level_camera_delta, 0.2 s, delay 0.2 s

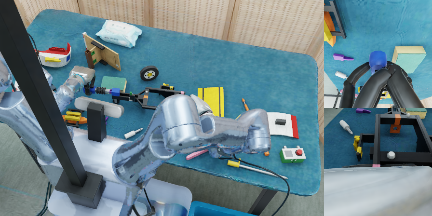R 73 1023 737, -88 46 8, 9 0 100, 4, tips -3 101 102, -23 107 135, -25 80 84, -39 82 69, -57 80 62. L -270 987 816, 42 91 -4, 8 1 100, 23, tips 25 94 112, 55 113 139, 46 80 85, 53 84 62, 67 80 48. Camera 1058, 1 80 59, 100 -1 0

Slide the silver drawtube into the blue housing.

R493499499500499501496t500500500i500500500 L504499500499504495477t500500500i500499500
